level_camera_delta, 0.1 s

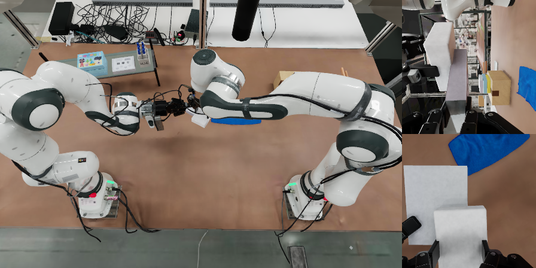R 25 854 476, 1 100 0, 86 -1 -51, 59. L -30 892 536, 100 0 8, -1 100 2, 25. Camera 1159, 2 91 40, 100 -2 0

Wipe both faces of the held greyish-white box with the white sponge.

R494503503500500500461 L504503499498500500476
